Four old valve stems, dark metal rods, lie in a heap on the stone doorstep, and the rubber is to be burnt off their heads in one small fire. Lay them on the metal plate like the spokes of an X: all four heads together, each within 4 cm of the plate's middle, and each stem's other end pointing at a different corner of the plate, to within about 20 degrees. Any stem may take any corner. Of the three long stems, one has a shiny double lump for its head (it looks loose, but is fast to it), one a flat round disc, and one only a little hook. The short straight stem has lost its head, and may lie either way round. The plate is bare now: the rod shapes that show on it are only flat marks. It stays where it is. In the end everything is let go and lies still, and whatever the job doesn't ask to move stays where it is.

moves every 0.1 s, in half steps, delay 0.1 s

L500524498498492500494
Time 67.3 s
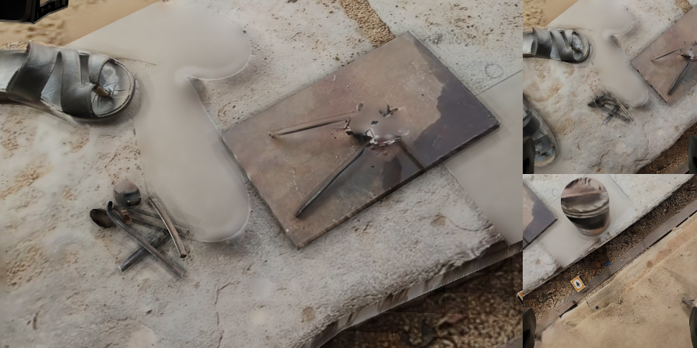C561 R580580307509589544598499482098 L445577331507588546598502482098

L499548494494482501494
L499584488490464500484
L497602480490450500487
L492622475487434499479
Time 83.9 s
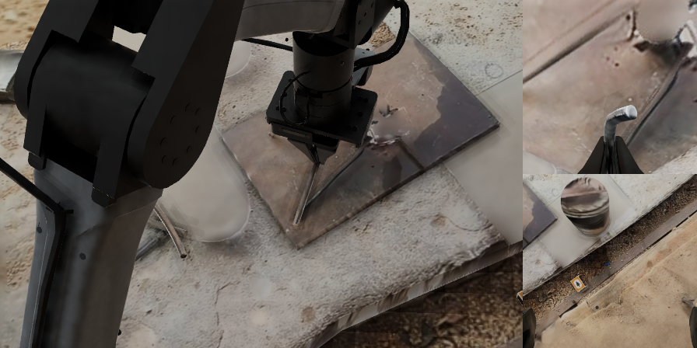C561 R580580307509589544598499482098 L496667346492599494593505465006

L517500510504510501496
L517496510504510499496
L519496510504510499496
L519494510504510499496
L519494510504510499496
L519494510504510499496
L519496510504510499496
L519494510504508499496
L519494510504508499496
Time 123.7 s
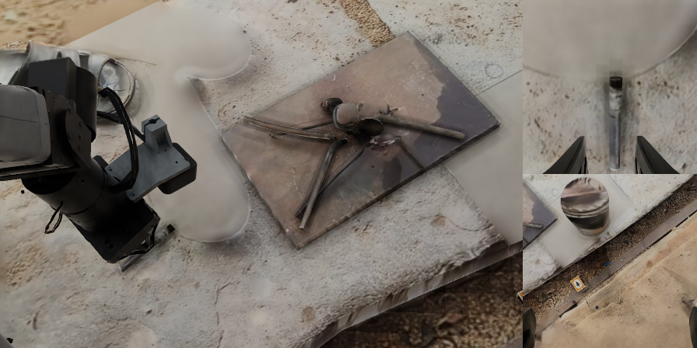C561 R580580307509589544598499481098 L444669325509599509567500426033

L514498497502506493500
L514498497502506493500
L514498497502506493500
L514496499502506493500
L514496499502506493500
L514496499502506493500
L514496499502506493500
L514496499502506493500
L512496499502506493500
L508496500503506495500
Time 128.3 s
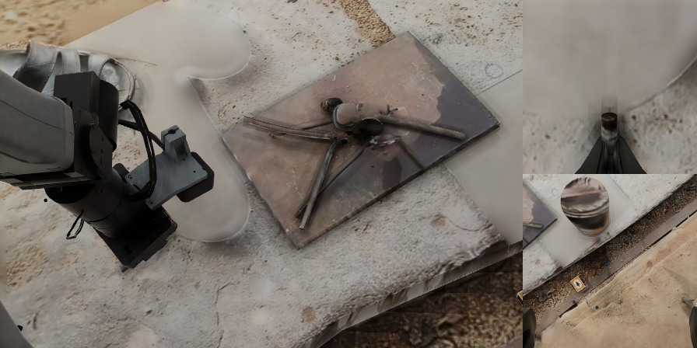C561 R580580307509589544598499481098 L448675326513599509564499423008

L498494500502500500494
L500466502
L502436501504498501493
L529416528508492500494
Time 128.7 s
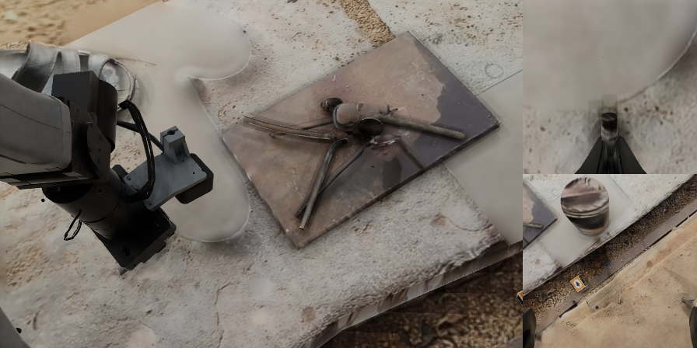C561 R580580307509589544598499481098 L448673324513599507564497423008

L554414555510484500494
L586432584508476500494
L603448603508468500494
L612462607504464501494
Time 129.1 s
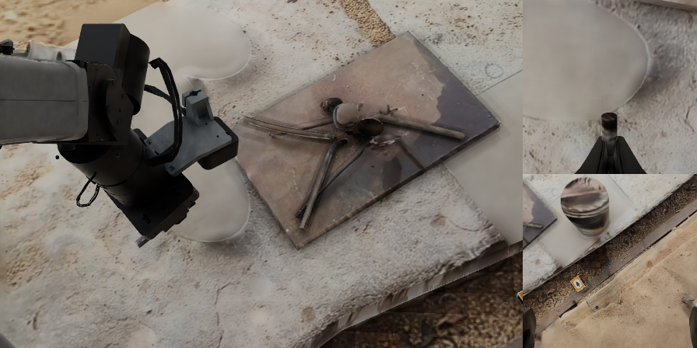C561 R580580307509589544598499481098 L459660331514599510564499423008

L610478597499460502494
L610480597497458503494
L613476601500458502494
L613474604502458501494
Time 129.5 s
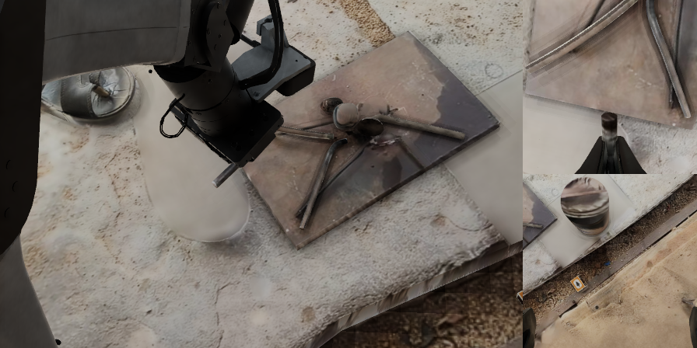C561 R580580307509589544598499481098 L480655345513599510572497431008

L613474604503460503494
L613476604503460503494
L613480604505462503494
L601498597507464502494
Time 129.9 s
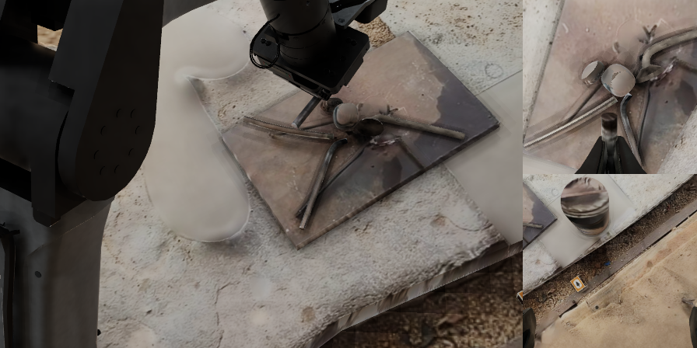C561 R580580307509589544598499481098 L501650359511599510581497441008

L589516590507466502494
L552548562505474503494
L521572538503482503494
L499568523501486506494
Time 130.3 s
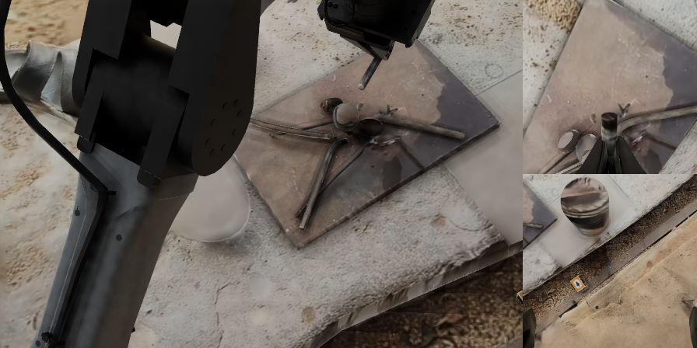C561 R580580307509589544598499481098 L515653370511599512587496450008

L497556521503490505494
L496538517503492505494
L493528514503492503494
L492524510503492505494
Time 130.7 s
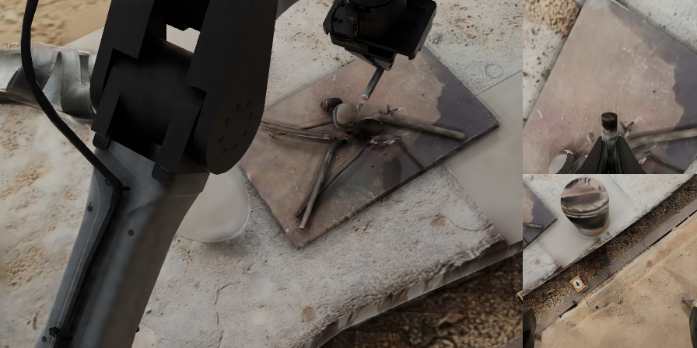C561 R580580307509589544598499481098 L516658372511599513588496452008

L492524508501492506494
L489526505499494506494
L489524505499494506494
L489524505499494506494
L489524505499494506494
L489524505499494506494
L489524505499494506494
L491522504499494506494
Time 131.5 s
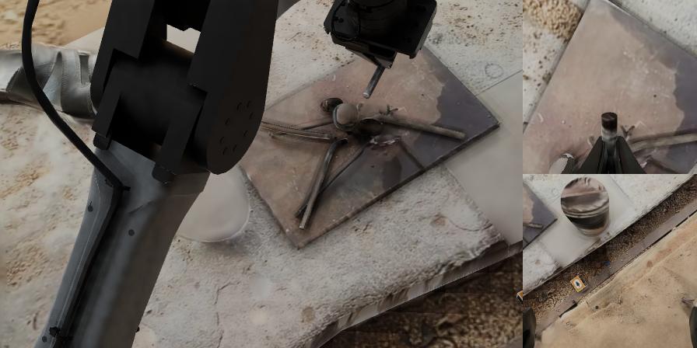C561 R580580307509589544598499481098 L516659372511598514588497453008

L493516506
L498504507
L499498506
L502496508
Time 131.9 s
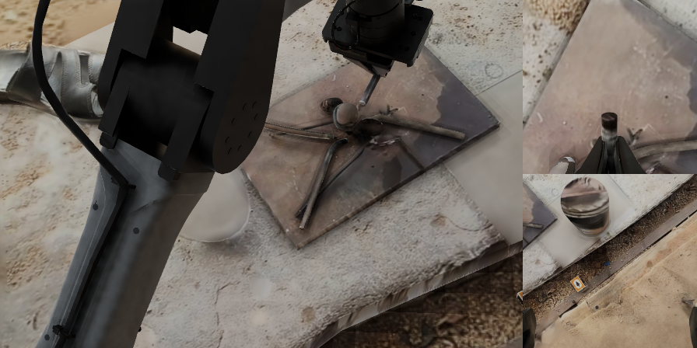C561 R580580307509589544598499481098 L515662372508599513589499454008

L501496506
L501496506
L501496506
L501496506
L501496506
L501496506
L501496506
L501496506
L501496506
L503496505
L502500508
L503506512
L503512514504500499494
L504512516
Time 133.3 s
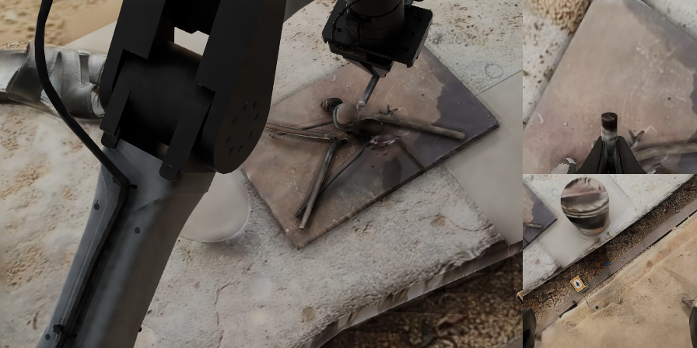C561 R580580307509589544598499481098 L515663372507599513589499455008

L501508514
L501510512504500499494
L504508518506502499494
L502508518506502499494
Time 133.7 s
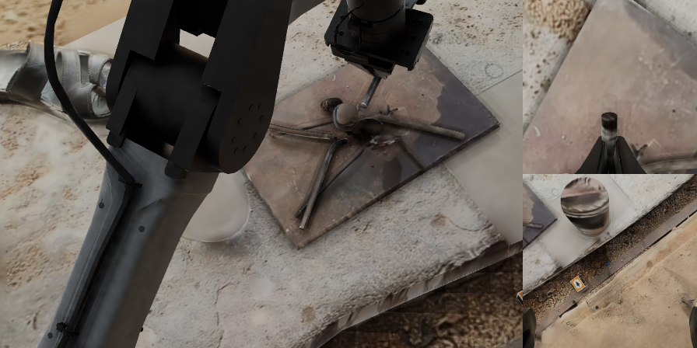C561 R580580307509589544598499481098 L516665374508599515589500455008

L501514512
L500516510
L498512509
L499510506
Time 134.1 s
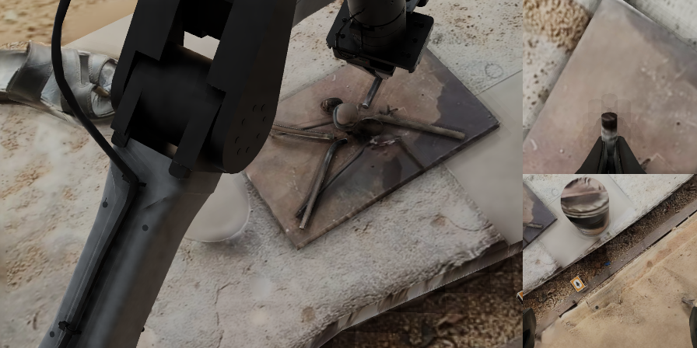C561 R580580307509589544598499481098 L516667375508598516589500455008

L498512507
L497514505
L496518501
L496522501
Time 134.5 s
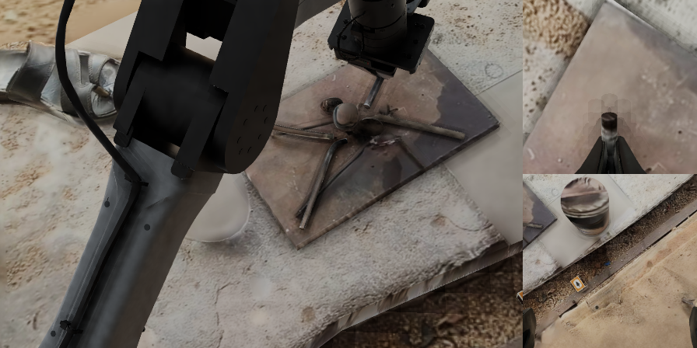C561 R580580307509589544598499481098 L517668376509598517589500455008

L496522501
L494524499
L494524499
L494524499
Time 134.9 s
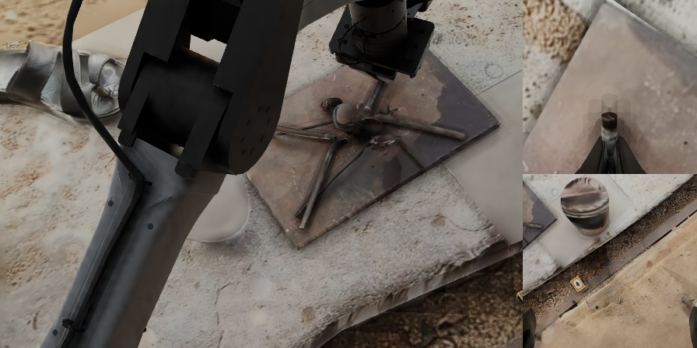C561 R580580307509589544598499481098 L517671376509598518589500455008

L491524496497502505494
L490524494
L490530494495502505494
L490534492495502505494
L500500500500500500494
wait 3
L500500500500500500526
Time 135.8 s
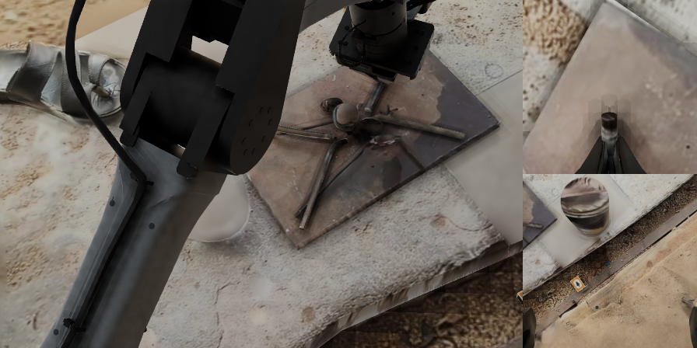C561 R580580307509589544598499481098 L517671376509598518589500455008

L500500500500500500526
L500500500500500500517
hold
L500466500
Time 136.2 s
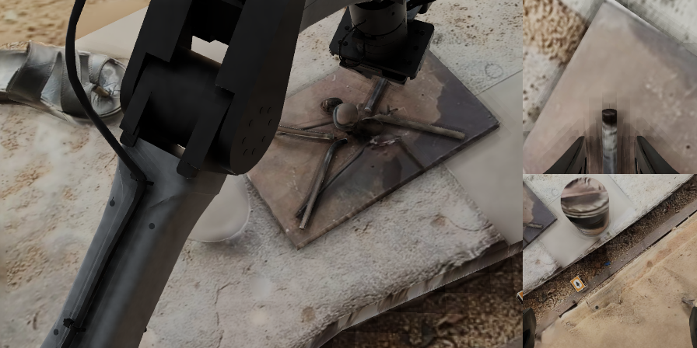C561 R580580307509589544598499481098 L517671376509598518589500455032

L500432498503500497500
L497392497505500497514
L493352496507500494514
L475330481511500493537
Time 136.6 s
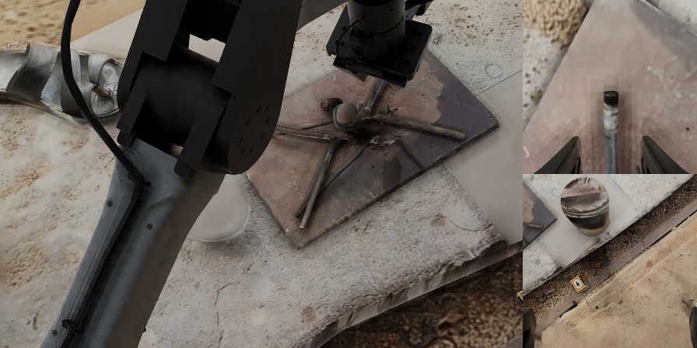C561 R580580307509589544598499481098 L515668374507599514589500455043

L460330472513500493531
L443356458507500496536
L434386456503500497523
L442420463500502500510
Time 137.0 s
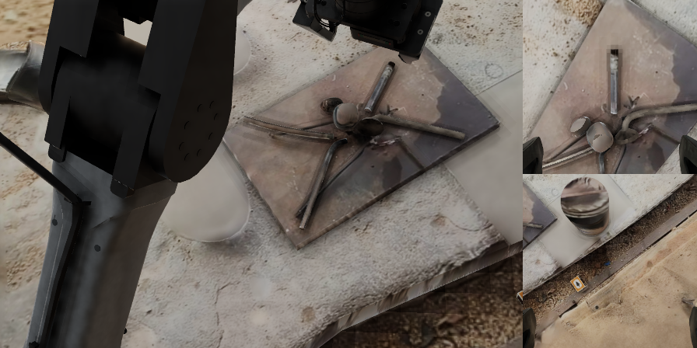C561 R580580307509589544598499481098 L510645369509598518590500456093

L451438468
L471456480
L480466486
L486470491
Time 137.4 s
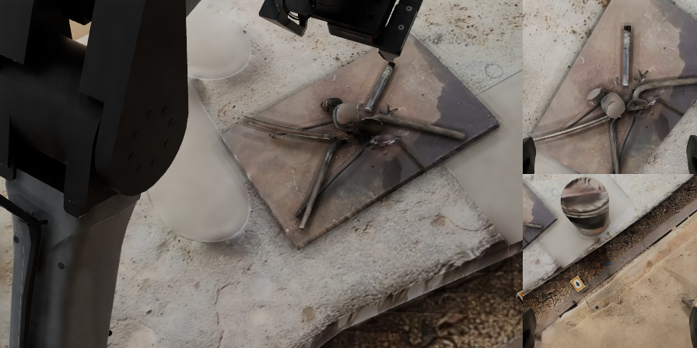C561 R580580307509589544598499481098 L505639365508598517590500456098

L487472491
L488470493
L488470493
L488470493
L488470493
L488470493
L488470493
L488470493
L491472498
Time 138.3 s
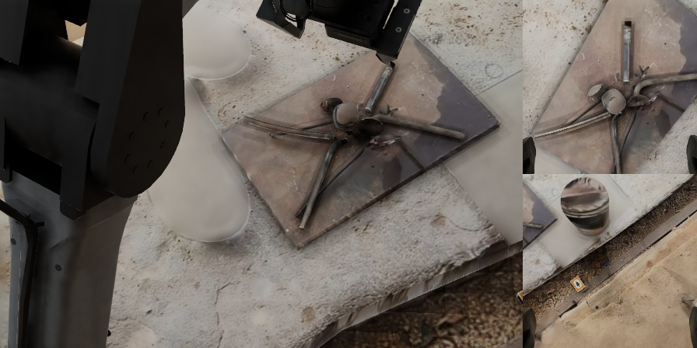C561 R580580307509589544598499481098 L504638364508598517590500456098

L491480498
L491482498
L491482498
L491482498
L491482498
L491482498
L491482498
L491482498
L493484498
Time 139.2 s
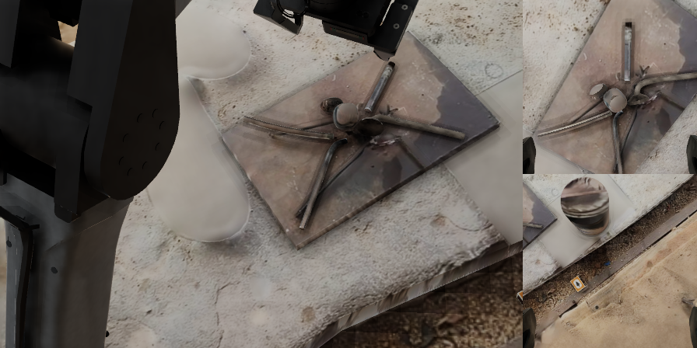C561 R580580307509589544598499481098 L504637364508598517589501455098

L498490499
L501498498
L501502496
hold
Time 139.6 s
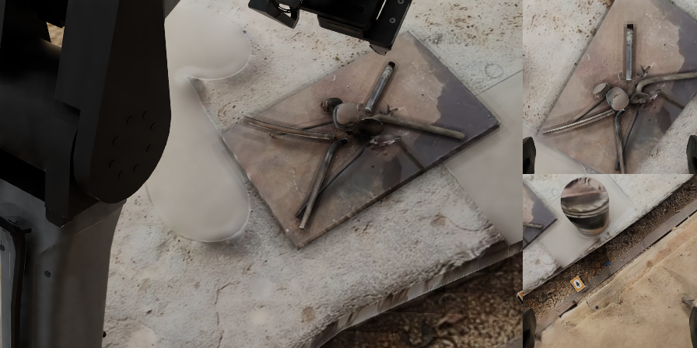C561 R580580307509589544598499481098 L503635364508598518589501455098

hold
hold
hold
hold
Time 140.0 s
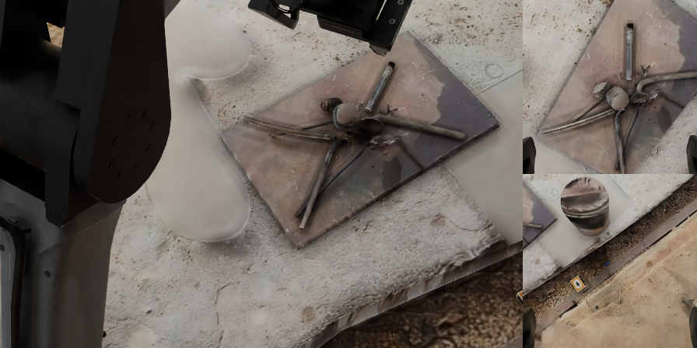C561 R580580307509589544598499481098 L503635364508598518589501455098

hold
hold
hold
hold
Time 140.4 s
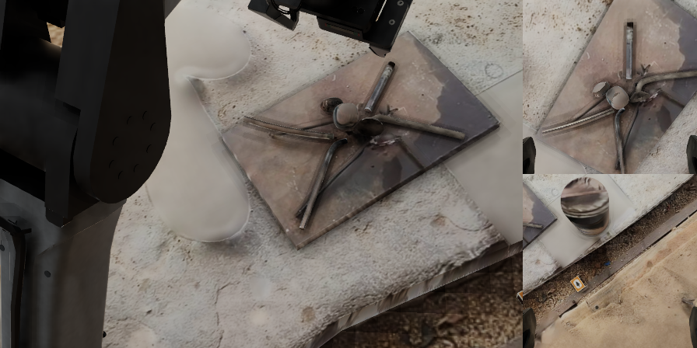C561 R580580307509589544598499481098 L503636364508598518589501455098

hold
hold
hold
hold
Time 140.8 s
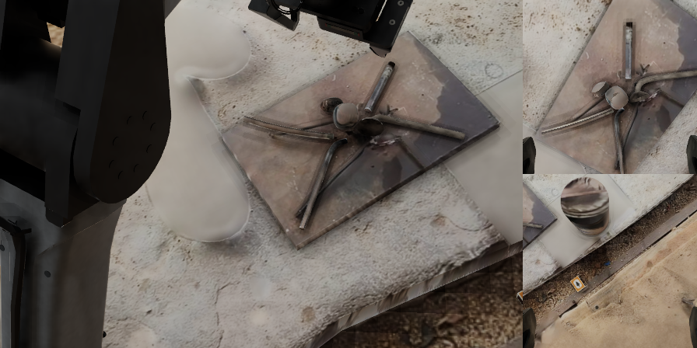C561 R580580307509589544598499481098 L503636364509598518589500455098

done
